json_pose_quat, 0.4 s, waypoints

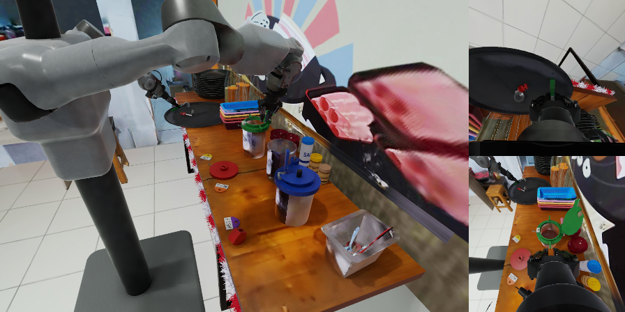R 635 31 212, 2 49 -87, 100 -3 0, 19. L 345 799 39, 57 35 -75, -42 90 9, 14. Camera 266 -771 590, 25 81 -53, 96 -29 -1
{"right": {"position": [0.635, 0.031, 0.212], "rotation": [0.175, -0.694, -0.674, -0.182], "gripper": 0.019}, "left": {"position": [0.345, 0.799, 0.039], "rotation": [0.336, -0.188, 0.915, 0.120], "gripper": 0.014}}

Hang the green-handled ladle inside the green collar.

{"right": {"gripper": 0.020}, "left": {"position": [0.374, 0.734, 0.163], "rotation": [0.393, -0.265, 0.879, -0.056], "gripper": 0.000}}
